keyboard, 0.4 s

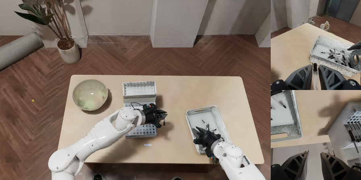R 321 1111 404, -35 60 72, -94 -23 -26, 21. L 155 1070 468, 81 49 33, 47 -19 -86, 9. Camera 1300, 0 87 50, 100 0 0

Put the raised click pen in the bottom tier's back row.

R> d36 f22 s8 k9 e5 j2 x1 L> a36 f8 s5 i1 q2 j1 x9
